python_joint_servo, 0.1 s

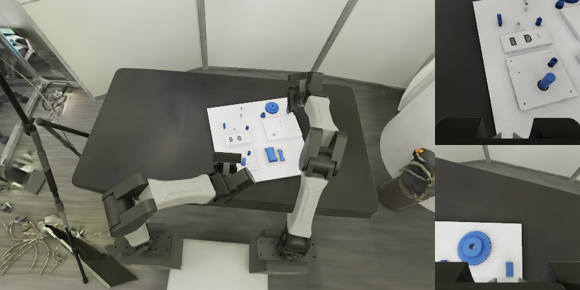R joints -9 132 111 -30 -14 -18, 563 -306 63, 63 15 -76, 24 -97 1, 28. L joints -63 97 57 -25 -39 -52, 228 -29 52, 71 -2 -71, -3 -100 0, 15. Camera -95 -15 934, 47 2 -88, 5 -100 0
right.servo_j([-0.150, 2.309, 1.930, -0.521, -0.250, -0.310])
right.gripper.move(0.028)
left.servo_j([-1.100, 1.690, 0.994, -0.430, -0.672, -0.911])
left.gripper.move(0.015)

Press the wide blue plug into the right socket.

right.servo_j([-0.159, 2.334, 1.938, -0.530, -0.262, -0.313])
